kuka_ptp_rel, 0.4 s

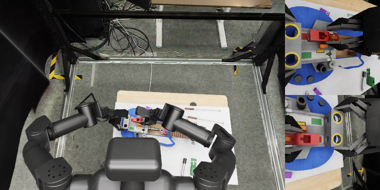R joints -37 -36 73 -100 -17 44 32, 366 -29 129, 6 51 -86, 99 -12 0, 31. L joints -46 44 -88 -92 20 15 -37, 350 71 124, -7 -60 -79, -99 11 0, 88. Camera 59 -16 1364, 36 -1 -93, 3 -100 2

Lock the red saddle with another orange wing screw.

R: PTP_REL {A1 0.35, A2 1.61, A3 0.50, A4 2.40, A5 0.57, A6 -1.08, A7 -0.41}
R: GRIP(32.2)
L: GRIP(46.9)
